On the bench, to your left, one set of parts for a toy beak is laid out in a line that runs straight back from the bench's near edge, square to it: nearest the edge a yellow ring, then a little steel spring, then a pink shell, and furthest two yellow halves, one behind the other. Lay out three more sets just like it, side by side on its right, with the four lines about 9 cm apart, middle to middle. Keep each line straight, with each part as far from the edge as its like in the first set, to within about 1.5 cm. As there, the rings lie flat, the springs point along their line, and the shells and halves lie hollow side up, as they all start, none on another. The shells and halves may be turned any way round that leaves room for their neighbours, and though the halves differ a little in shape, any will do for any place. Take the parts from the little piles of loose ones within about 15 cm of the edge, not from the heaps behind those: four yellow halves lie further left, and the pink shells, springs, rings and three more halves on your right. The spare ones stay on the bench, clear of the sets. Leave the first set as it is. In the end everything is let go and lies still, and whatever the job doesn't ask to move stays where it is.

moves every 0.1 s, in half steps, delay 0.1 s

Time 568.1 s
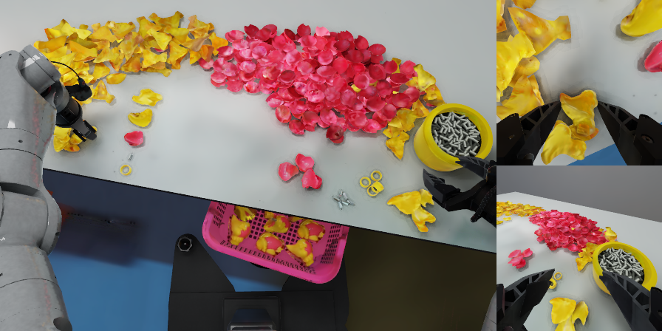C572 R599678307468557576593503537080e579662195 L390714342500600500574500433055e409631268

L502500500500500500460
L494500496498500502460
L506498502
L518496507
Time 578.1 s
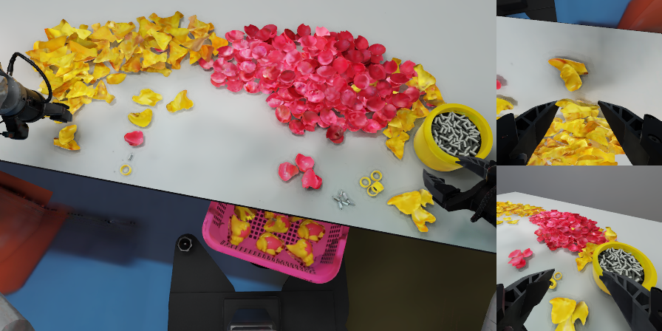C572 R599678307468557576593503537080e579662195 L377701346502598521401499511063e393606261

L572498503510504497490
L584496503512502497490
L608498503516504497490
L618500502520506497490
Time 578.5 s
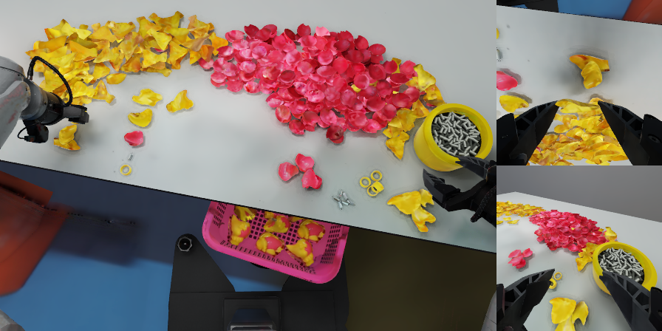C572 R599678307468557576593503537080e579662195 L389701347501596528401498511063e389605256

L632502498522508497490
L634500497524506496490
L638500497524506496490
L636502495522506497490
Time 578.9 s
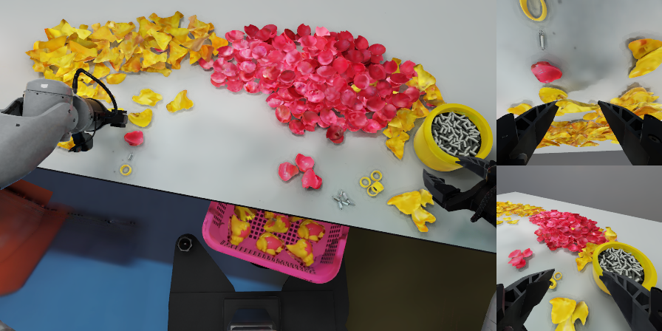C572 R599678307468557576593503537080e579662195 L410701348502591542401496513063e387607252

L628506496520506497490
L620508494518506497490
L598520494512506497490
L584530497508504497490
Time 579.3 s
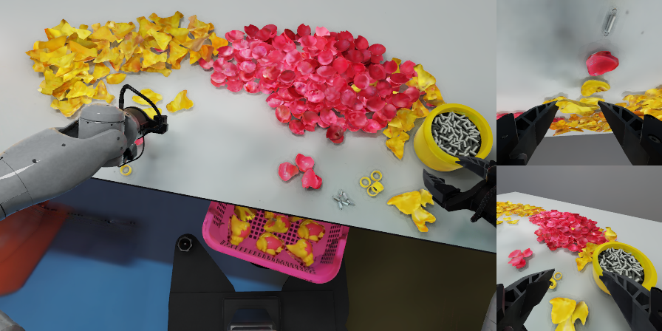C572 R599678307468557576593503537080e579662195 L437702348504582557401495515063e390611256

L550542497
L530550496e519536513
L506544498e512532503
L504532498
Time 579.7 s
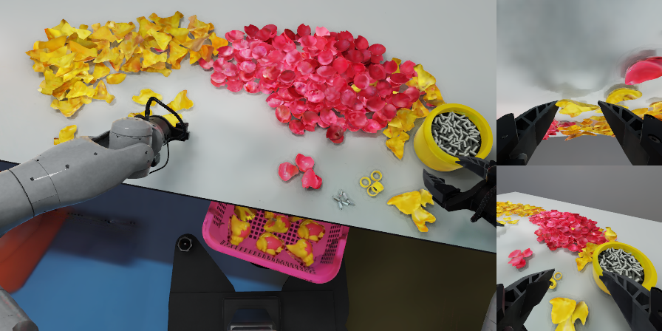C572 R599678307468557576593503537080e579662195 L446710347505581559401495516063e394616260

L502516502500500498514
L502506502500502498508
L502500502500500500506
hold
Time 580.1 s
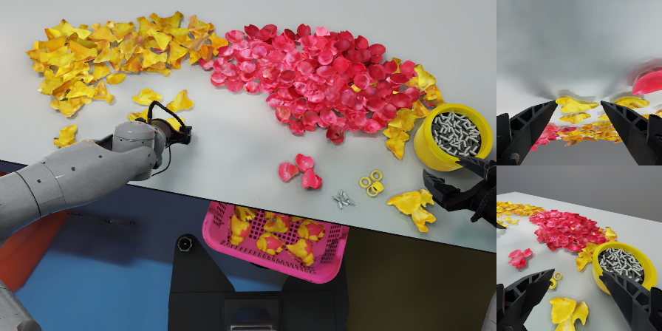C572 R599678307468557576593503537080e579662195 L446713347506581559402495517072e395618260

hold
hold
hold
hold
hold
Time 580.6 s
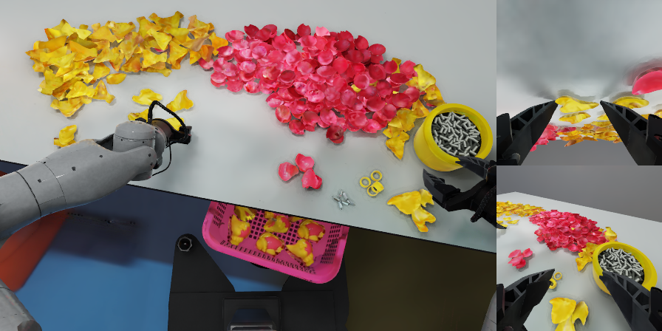C572 R599678307468557576593503537080e579662195 L446713347506581559401495516071e395618260

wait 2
L498484496
L497468490
L485450487498500500480
L473444484494498500480
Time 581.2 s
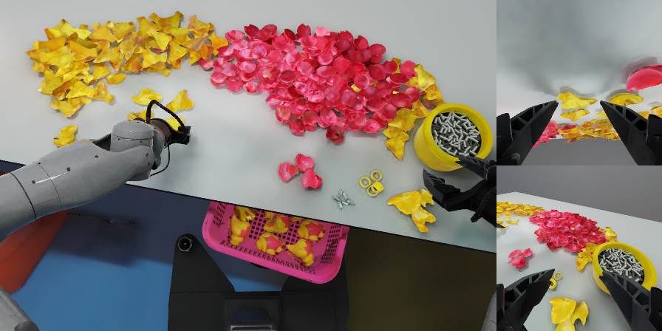C572 R599678307468557576593503537080e579662195 L446709346506582558401495517067e393616258

L443454490490496501489
L423466491486494501500
L391482495476490504500
L376488498470490504500
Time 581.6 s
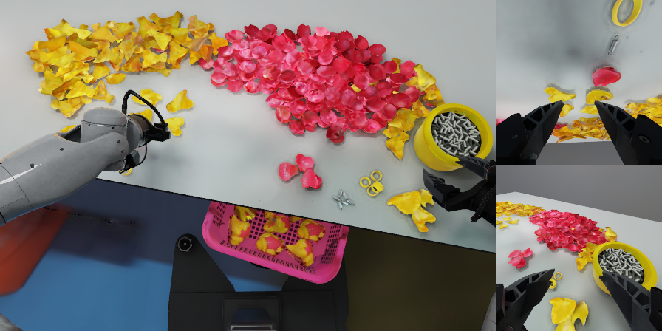C572 R599678307468557576593503537080e579662195 L434703342504588548401496515052e388611253

L362492503468486504500e496492494
L358496501466484502500e505498510
L362498501466486500500
L362498501466488502500
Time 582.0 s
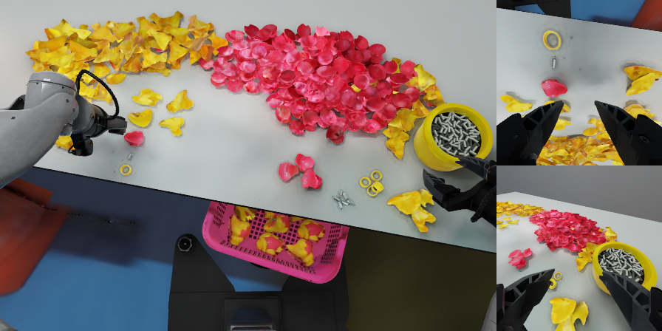C572 R599678307468557576593503537080e579662195 L407702340500597524400498508052e388608254

L378498500474488502500
L382494500480490507500
L404496496484494507500
L422498497488496507500
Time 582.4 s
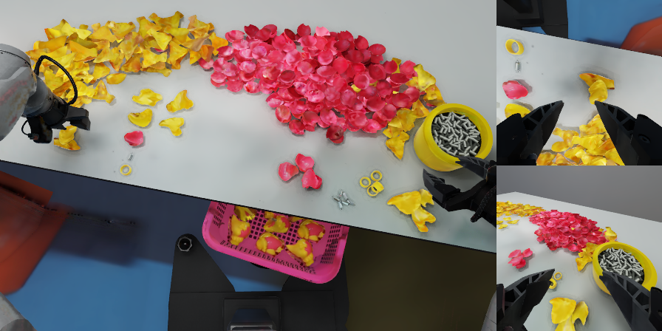C572 R599678307468557576593503537080e579662195 L387702340501600507400501502052e395603264

L454500497494496504500
L478502495
L496502496
L496500496
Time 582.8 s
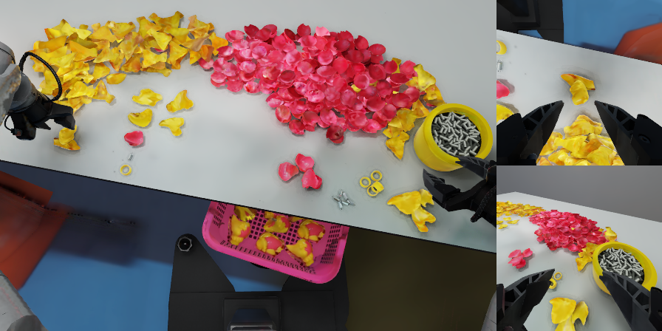C572 R599678307468557576593503537080e579662195 L380702340499600503400499500052e399602268

L498500496
L498500498
hold
hold
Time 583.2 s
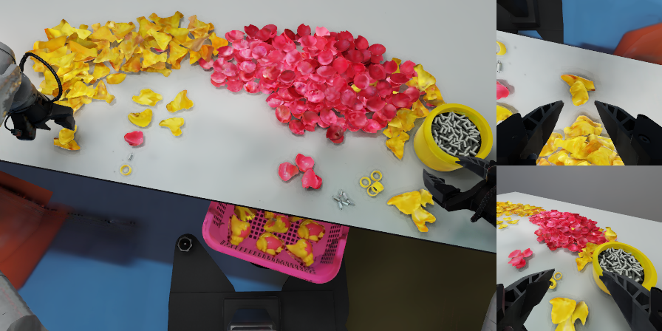C572 R599678307468557576593503537080e579662195 L380702340499600503400499501052e399602268

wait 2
L500512500
L500522500
L502536500
L502540502
L502538502
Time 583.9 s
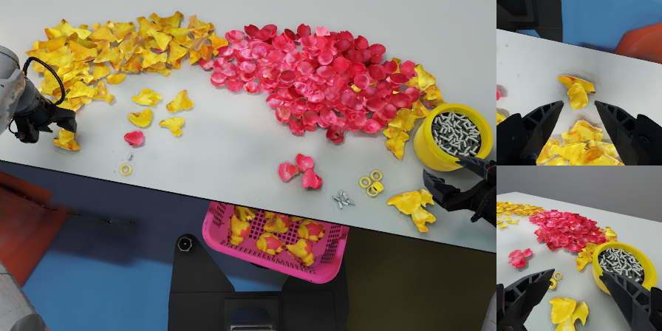C572 R599678307468557576593503537080e579662195 L379707339498600503400498501052e401605270

L502532502e521516515
L502524502e519508513
L492518497
L496510496500500502460
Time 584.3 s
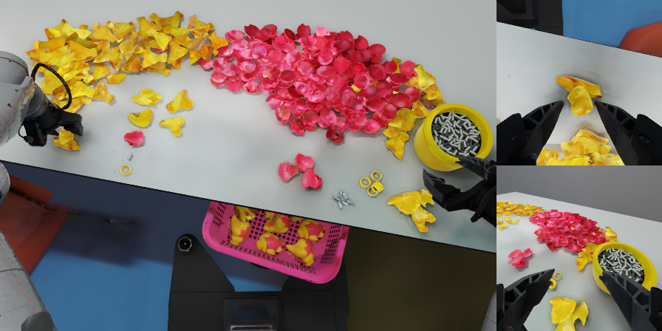C572 R599678307468557576593503537080e579662195 L380712340499600503400499500052e404609272

L502506500500500500460
L502502500500500500462
L500502500500500500465
L502502500500500500465
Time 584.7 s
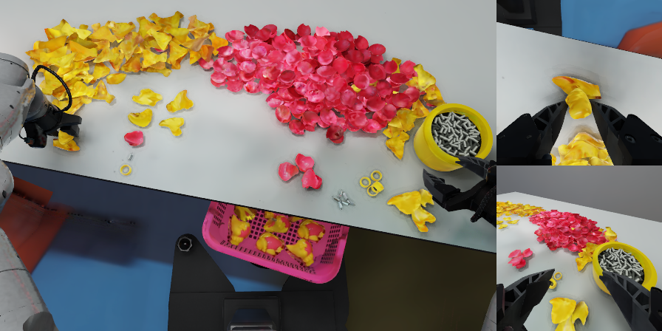C572 R599678307468557576593503537080e579662195 L379713340498600503400498500036e405610272

L502500500500500500465
L502490500
L502478500
L500460504
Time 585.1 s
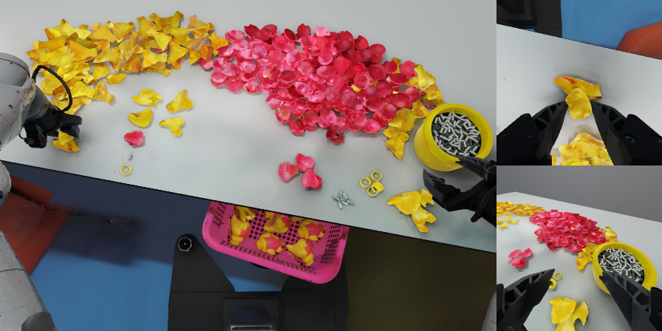C572 R599678307468557576593503537080e579662195 L379712339498600502400498500036e404608272

L500450504
L498450502
L498454500e496454498
L498472500e502468502
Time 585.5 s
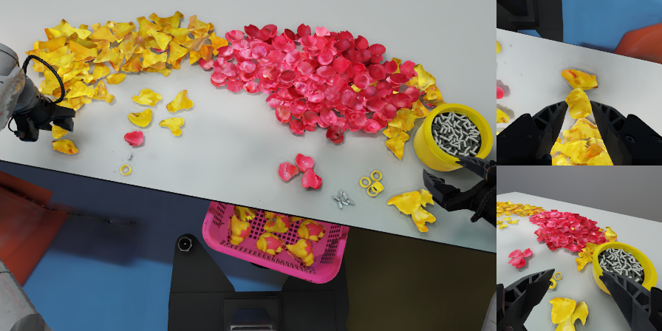C572 R599678307468557576593503537080e579662195 L380703340499600503400499500036e402602270

L494488500
hold
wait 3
L522500503502500500490
L545500509504500498490
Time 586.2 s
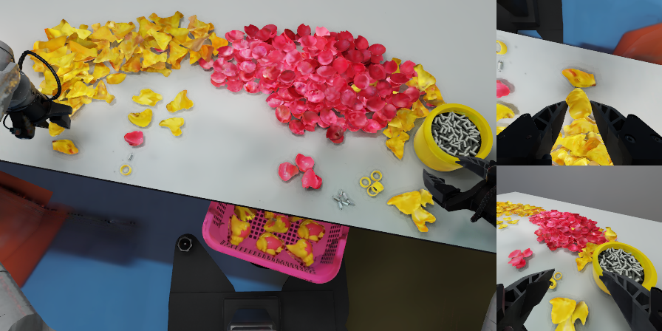C572 R599678307468557576593503537080e579662195 L380701340498600503400498500036e402598271

L577498517506502494490
L590498522508502495490
L612498525512502493490e508472505
L626496526513502491490e512472507
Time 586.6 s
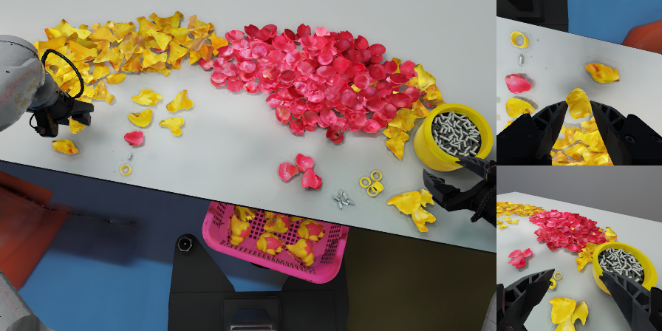C572 R599678307468557576593503537080e579662195 L394702343500600508400500500036e402596270

L630496524512504493490
L636498525514502493490
L642498529515502491490
L642498527515504491490
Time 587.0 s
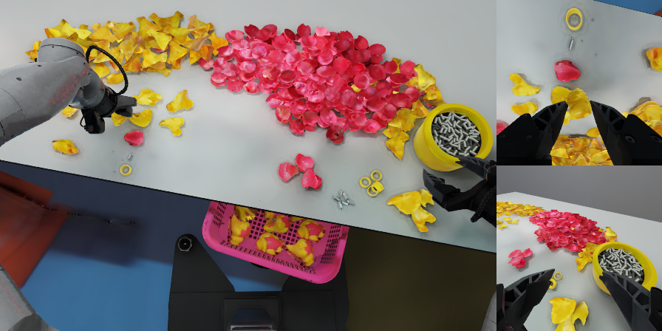C572 R599678307468557576593503537080e579662195 L420701349505598518400505500036e405592273

L638498525515502491490
L640500523515502491490e523524519
L638500523514502493490e529532522
L640502523511502491490
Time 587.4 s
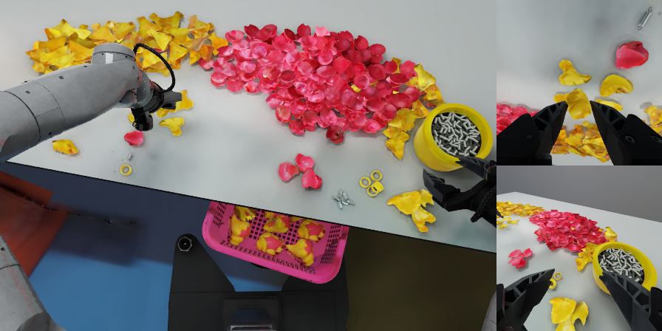C572 R599678307468557576593503537080e579662195 L447701355510595529400510502036e411594277

L624510520509502491490
L601522520508500495490
L565538512
L541548507e529548510
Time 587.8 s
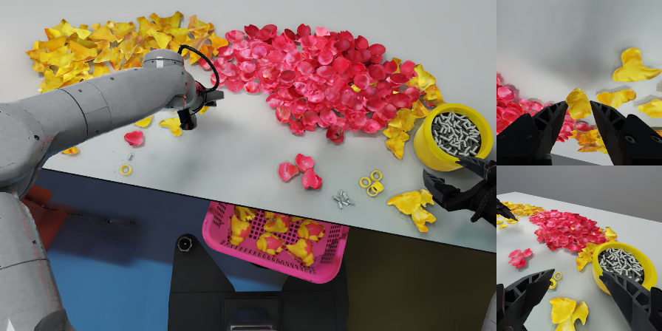C572 R599678307468557576593503537080e579662195 L470704359514593535401514503036e420600282

L512544505e512544503
L506534500
L502516502502500498514
L502506502502500498508
